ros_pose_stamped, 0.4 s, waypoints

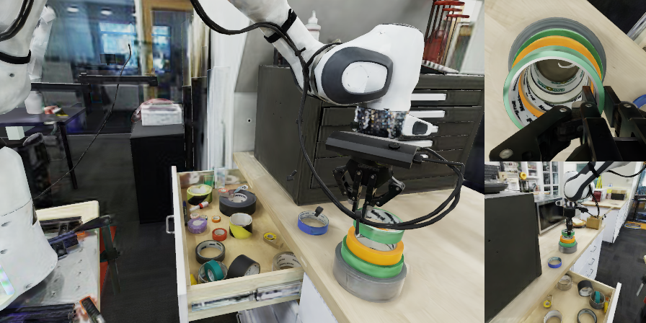R 634 -218 148, 0 0 -100, -42 91 0, 11. Camera 186 -539 439, 43 83 -36, 89 -45 4
pose: {position: {x: 0.6338, y: -0.2181, z: 0.1477}, orientation: {x: -0.215, y: 0.977, z: 0.001, w: 0.001}}
gripper: {position: 0.0106}

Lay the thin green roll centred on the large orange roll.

pose: {position: {x: 0.6356, y: -0.2169, z: 0.1252}, orientation: {x: -0.216, y: 0.976, z: 0.002, w: 0.002}}
gripper: {position: 0.0000}
